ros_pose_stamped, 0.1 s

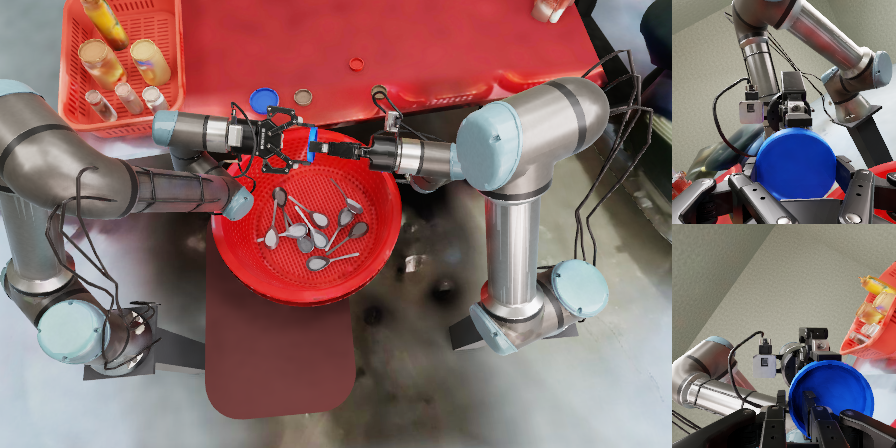R 328 1 272, 16 98 8, 51 -1 -86, 19. L 349 10 247, -13 -98 -15, -84 19 -50, 74. Camera -151 -7 1116, 34 -2 -94, -9 -100 -1
right_pose: {position: {x: 0.3282, y: 0.0014, z: 0.2723}, orientation: {x: -0.666, y: -0.124, z: -0.248, w: 0.693}}
right_gripper: {position: 0.0185}
left_pose: {position: {x: 0.3492, y: 0.0101, z: 0.2472}, orientation: {x: 0.331, y: -0.682, z: 0.543, w: 0.361}}
left_gripper: {position: 0.0735}

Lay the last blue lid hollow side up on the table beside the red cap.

right_pose: {position: {x: 0.3282, y: 0.0015, z: 0.2723}, orientation: {x: -0.666, y: -0.124, z: -0.248, w: 0.693}}
right_gripper: {position: 0.0175}
left_gripper: {position: 0.0329}
